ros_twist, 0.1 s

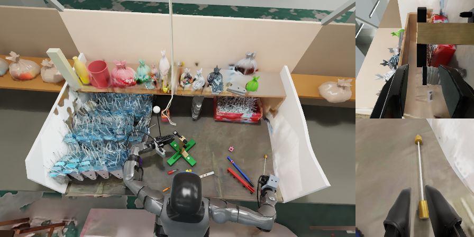R 220 -455 48, 87 -20 -45, -25 -97 -5, 16. L 352 92 196, 43 -90 2, 2 -1 -100, 35. Camera -134 31 1120, 56 4 -83, 7 -100 1

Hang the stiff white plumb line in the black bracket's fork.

right_twist: {linear: {x: 0.066, y: -0.022, z: -0.045}, angular: {x: -0.02, y: 0.07, z: 0.00}}
right_gripper: {position: 0.015}
left_twist: {linear: {x: 0.000, y: 0.000, z: 0.000}, angular: {x: 0.00, y: 0.00, z: 0.00}}
left_gripper: {position: 0.035}
